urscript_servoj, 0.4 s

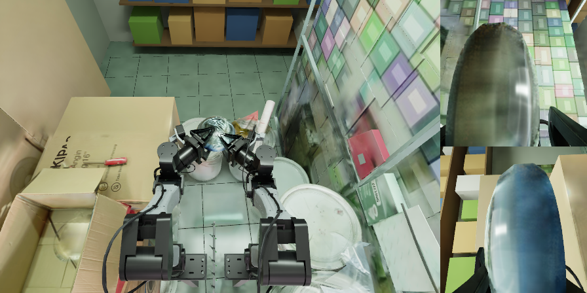R joints -1 76 30 45 -46 90, 364 -18 371, 70 71 -2, -2 0 -100, 37. L joints 0 78 32 46 45 -90, 374 17 373, 71 -70 -1, 2 0 100, 64. Camera -94 1 1041, 54 -2 -84, -1 -100 2
servoj([-0.0142, 1.3324, 0.5295, 0.7820, -0.8009, 1.5723]) # right
rq_move(159) # right
servoj([0.0008, 1.3679, 0.5596, 0.7955, 0.7814, -1.5776]) # left
rq_move(89) # left

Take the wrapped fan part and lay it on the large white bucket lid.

rq_move(180) # right
servoj([0.0084, 1.3670, 0.5559, 0.7953, 0.7933, -1.5772]) # left
rq_move(86) # left
